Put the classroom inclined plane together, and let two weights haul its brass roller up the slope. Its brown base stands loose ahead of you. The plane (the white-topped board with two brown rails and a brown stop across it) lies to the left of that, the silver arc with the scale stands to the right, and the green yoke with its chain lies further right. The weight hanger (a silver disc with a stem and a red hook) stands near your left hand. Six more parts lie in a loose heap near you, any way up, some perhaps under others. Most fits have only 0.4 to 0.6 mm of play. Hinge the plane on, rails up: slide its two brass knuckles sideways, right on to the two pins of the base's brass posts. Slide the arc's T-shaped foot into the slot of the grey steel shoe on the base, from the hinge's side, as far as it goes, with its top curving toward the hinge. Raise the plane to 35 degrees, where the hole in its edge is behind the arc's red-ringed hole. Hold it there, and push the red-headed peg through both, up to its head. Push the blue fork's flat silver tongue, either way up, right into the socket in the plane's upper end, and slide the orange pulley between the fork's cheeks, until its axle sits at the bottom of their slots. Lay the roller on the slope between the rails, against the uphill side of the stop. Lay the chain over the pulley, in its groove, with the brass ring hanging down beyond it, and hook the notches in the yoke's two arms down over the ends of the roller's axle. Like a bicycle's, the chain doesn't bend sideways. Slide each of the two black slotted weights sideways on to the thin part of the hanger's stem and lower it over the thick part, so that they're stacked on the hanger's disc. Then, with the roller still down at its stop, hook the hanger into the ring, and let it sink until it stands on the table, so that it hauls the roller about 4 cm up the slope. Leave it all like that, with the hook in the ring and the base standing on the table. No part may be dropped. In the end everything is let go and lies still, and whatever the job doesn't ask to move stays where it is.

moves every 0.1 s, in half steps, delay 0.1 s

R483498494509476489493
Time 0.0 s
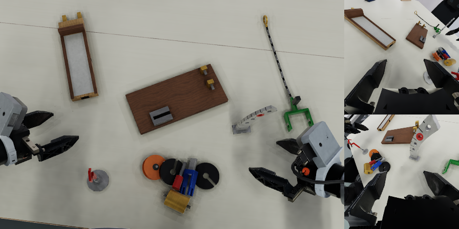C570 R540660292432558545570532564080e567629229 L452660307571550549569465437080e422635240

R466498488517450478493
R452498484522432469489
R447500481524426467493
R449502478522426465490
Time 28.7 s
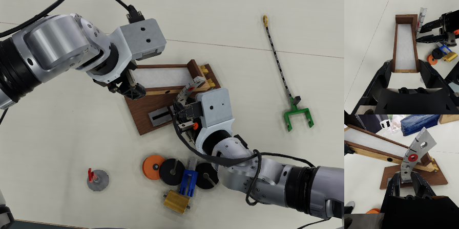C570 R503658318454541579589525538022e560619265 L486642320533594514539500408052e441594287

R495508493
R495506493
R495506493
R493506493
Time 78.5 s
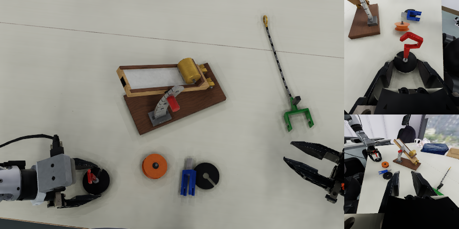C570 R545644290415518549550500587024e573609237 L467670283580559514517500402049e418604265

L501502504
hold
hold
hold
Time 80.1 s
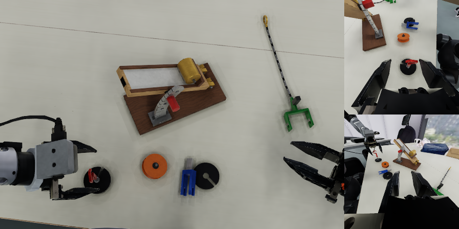C570 R545644290415518549550500587024e573609237 L470658286574567509510504401060e417595260

L585496499494508519500
L583502499494506515500
L583504499496504515500
L599510501498506514500
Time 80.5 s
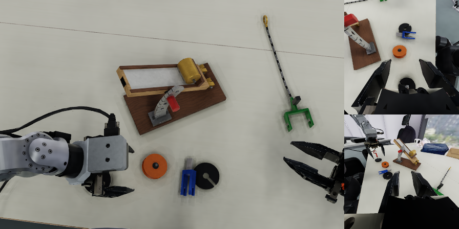C570 R545644290415518549550500587024e573609237 L486658285567574502502501400060e423596272

L615512503498506516500e601532592
L606512509500504514500e600534574
L593504516501500510500
L567498518501500508500
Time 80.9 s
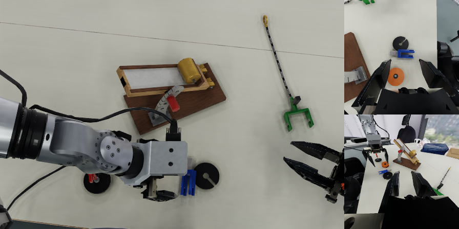C570 R545644290415518549550500587024e573609237 L504662283559580496495498400060e439601286

L552496515
L532492512
L523490509502498500500
L515488508
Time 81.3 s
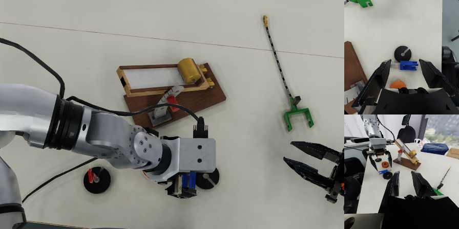C570 R545644290415518549550500587024e573609237 L512663285556583495495497400060e448603290

L513488506
L509488507
L511488505
L510488503
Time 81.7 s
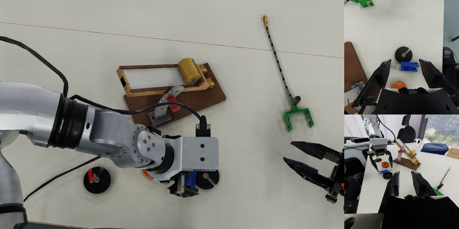C570 R545644290415518549550500587024e573609237 L512663285555583495496497400060e449602290

L510488503
L506490503
L504494501
hold
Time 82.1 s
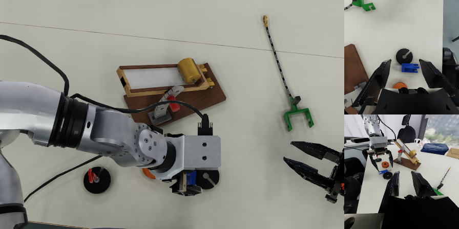C570 R545644290415518549550500587024e573609237 L513662285556583496496498400060e449602290

hold
hold
L508524499504502499500
L516546500506504499500
L516554502506502497500
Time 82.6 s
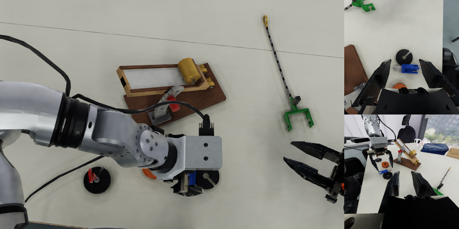C570 R545644290415518549550500587024e573609237 L515665284557582495494498400060e450604290

L511548509506500499500
L505530505
L502518504
L498508502
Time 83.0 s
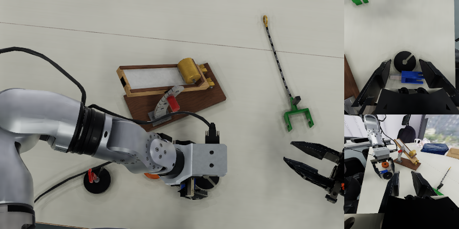C570 R545644290415518549550500587024e573609237 L517670285557582497495500400060e453609291

L498504500
L496502499500500500479
L496502499500500500479
L498502498500502500487
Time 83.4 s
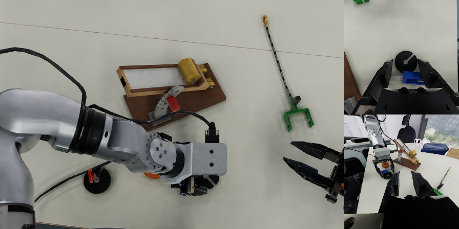C570 R545644290415518549550500587024e573609237 L517670286557582498495500400050e453609291

L499502496500502500491
L499502496500502500491
L498502498500500500491
L506502497
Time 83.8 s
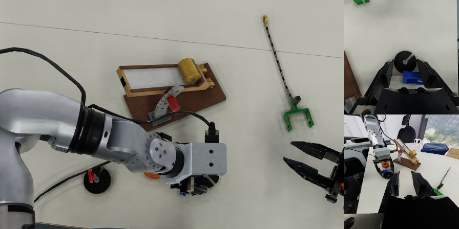C570 R545644290415518549550500587024e573609237 L517670286557582498495501400049e453609291

L514500496
L518486498
L518474502
L515452504
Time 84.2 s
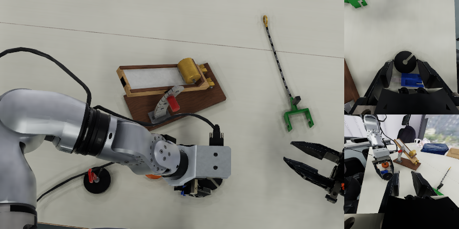C570 R545644290415518549550500587024e573609237 L518669285556583498494501400049e455608291

L514434502
L508450499
L506474497e496494501
L504490498e496506501
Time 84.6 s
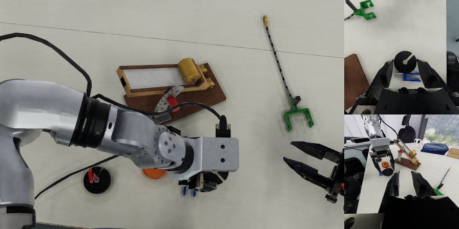C570 R545644290415518549550500587024e573609237 L520662286556583498494501400049e455604291

L504492501
L504492503
L504494503
L502496502
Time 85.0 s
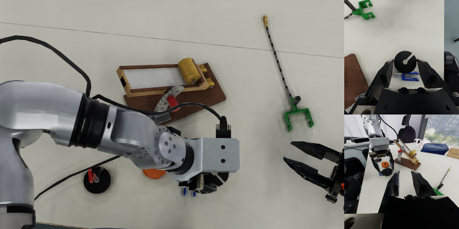C570 R545644290415518549550500587024e573609237 L520662285556583497495500400049e455604291

L502496502
hold
hold
hold
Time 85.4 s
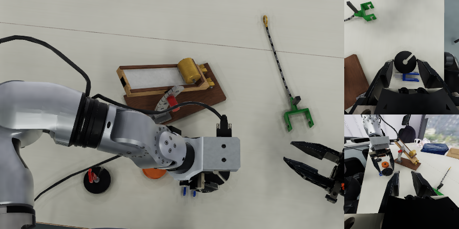C570 R545644290415518549550500587024e573609237 L520661285557582498495501400049e453604291

hold
L453496514
L407492526
L375490532502504500490
L375494518500510500490
L375494518500510500490
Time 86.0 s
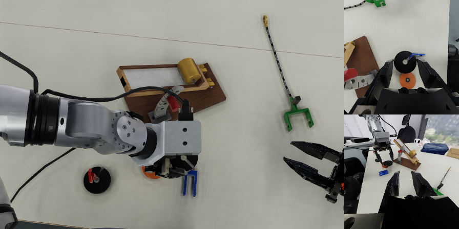C570 R545644290415518549550500587024e573609237 L501659293557582500498501400049e438600285

L376496520498508500490
L387496516498508500490e431496432
L397498517498508500490e448500442
L405504514500508500490
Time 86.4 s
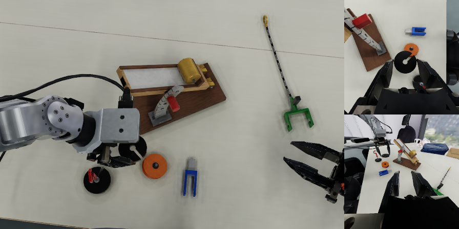C570 R545644290415518549550500587024e573609237 L482658295557582497496499400049e425597275

L412506507502508500490
L420522488500506500490
L428532475
L455536463498506500490
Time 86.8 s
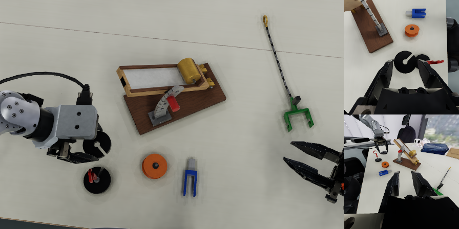C570 R545644290415518549550500587024e573609237 L468659296558581497493501400049e419597267

L475536459
L489528465
L494520472
L496512482
